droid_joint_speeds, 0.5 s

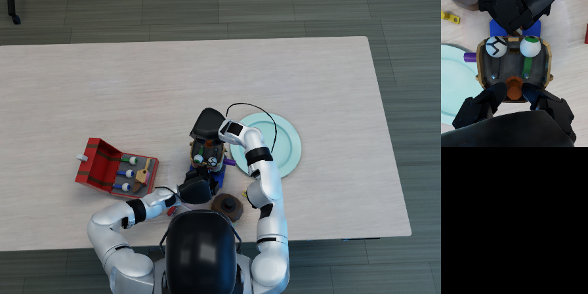R joints -85 -22 44 70 -48 -48 7, 379 -7 151, -1 -2 -100, 21 98 -2, 18, tips -9 70 129, -9 94 128, -47 40 57. L joints -56 42 -85 7 91 21 34, 292 10 78, 77 -16 -62, -21 -98 0, 23, tips 3 68 122, 2 99 128, 45 46 56. Camera 28 -32 1064, 34 -1 -94, -1 -100 1

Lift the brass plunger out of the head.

[0.01, -0.11, -0.13, -0.32, 0.19, 0.08, 0.38, 1.00, 0.000, 0.000, 0.000, 0.000, 0.000, 0.000, 0.000, 0.000, 0.000, 0.00, 0.00, 0.00, 0.00, 0.00, 0.00, 0.00, 1.00, 0.000, 0.000, 0.000, 0.000, 0.000, 0.000, 0.000, 0.000, 0.000]
